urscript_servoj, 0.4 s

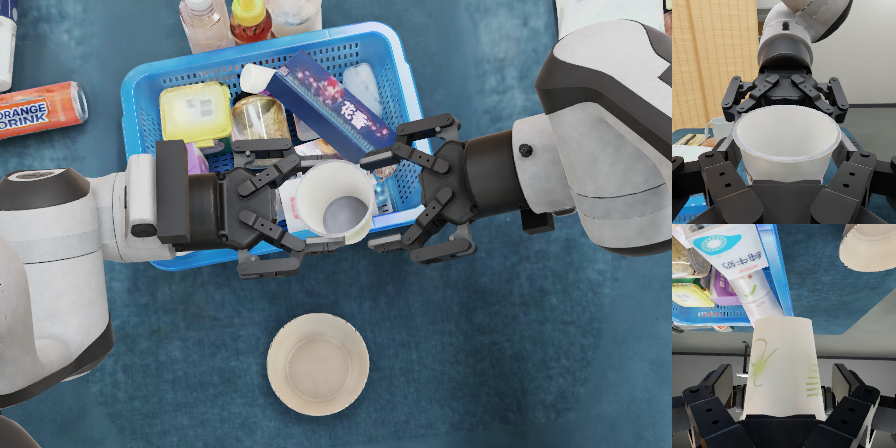R joints 27 -3 -23 -146 74 116 -5, 423 -38 237, 1 88 -48, -100 -1 -3, 76. L joints 0 12 1 -143 -88 90 110, 421 7 252, 0 -100 -1, -100 0 -1, 69. Camera 161 22 1031, 29 -2 -96, -8 -100 0
servoj([0.4699, -0.0586, -0.4065, -2.5458, 1.2877, 2.0193, -0.0848]) # right
rq_move(28) # right
servoj([0.0086, 0.2023, 0.0191, -2.4930, -1.5408, 1.5633, 1.9138]) # left
rq_move(48) # left

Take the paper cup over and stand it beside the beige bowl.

servoj([0.5247, -0.0356, -0.3433, -2.5545, 1.3448, 2.1601, -0.0806]) # right
rq_move(27) # right
